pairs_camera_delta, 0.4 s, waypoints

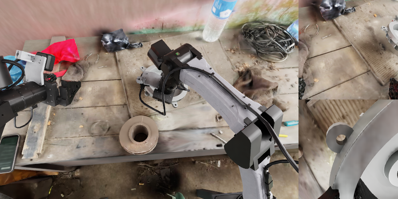R 42 -6 659, -18 41 90, 32 -83 45, 14. L -254 -55 518, 35 -37 86, 93 25 -27, 94. Camera 704, 0 -42 -91

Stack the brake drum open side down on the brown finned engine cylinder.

R: position x=-14 y=-30 z=-14 rotation rx=+3.8 ry=-3.4 rz=+7.3 grip=-14 | L: position x=+17 y=-17 z=-3 rotation rx=+5.9 ry=+3.3 rz=+3.7
